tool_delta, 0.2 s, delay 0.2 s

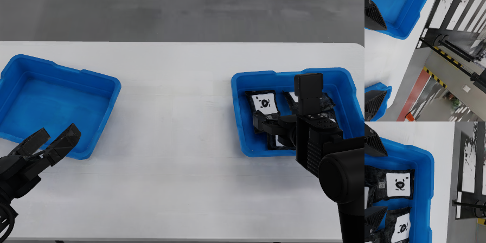R 225 743 414, -11 71 70, 99 3 14, 82. L -228 605 304, 44 31 84, 79 -58 -20, 96. Camera 845, 0 89 46, 100 0 0

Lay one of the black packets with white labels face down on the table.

R495503514498494500501 L499501500499494497499
